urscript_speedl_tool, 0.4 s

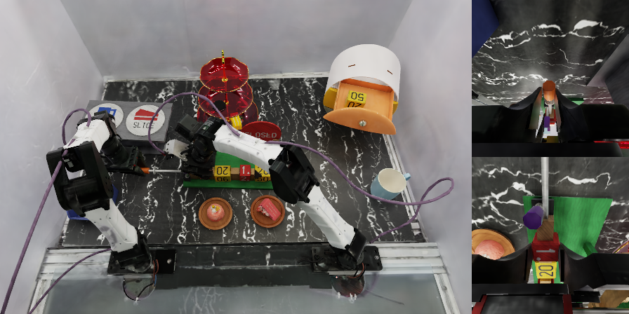R -128 889 471, -35 94 1, 3 0 100, 42. L -342 892 478, 10 100 -2, 3 2 100, 20. Camera 940, -2 86 51, 100 2 0

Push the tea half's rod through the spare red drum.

speedl(in_tool([0.000, 0.000, 0.000, 0.00, 0.00, 0.00]), a=5) # right
rq_move(173) # right
speedl(in_tool([-0.025, 0.000, 0.001, 0.02, 0.02, 0.03]), a=5) # left
rq_move(235) # left
